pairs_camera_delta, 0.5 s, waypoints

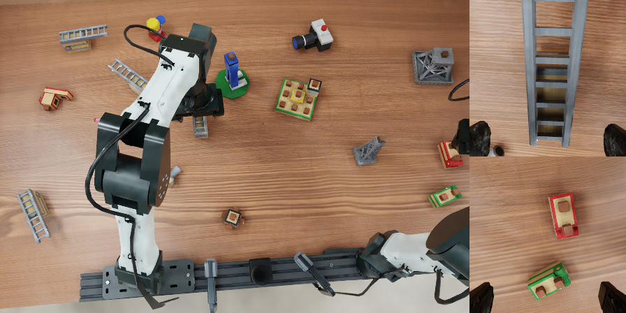R 495 -24 758, 8 16 98, 99 8 -9, 72. L -89 -96 879, 0 36 93, 99 -11 5, 68. Camera 883, -1 -31 -95

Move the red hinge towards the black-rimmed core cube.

R: position x=+33 y=+8 z=+55 rotation rx=-8.1 ry=-5.1 rz=-9.3 grip=-11 | L: position x=+2 y=-8 z=-14 rotation rx=+2.3 ry=+0.7 rz=-0.2 grip=+1
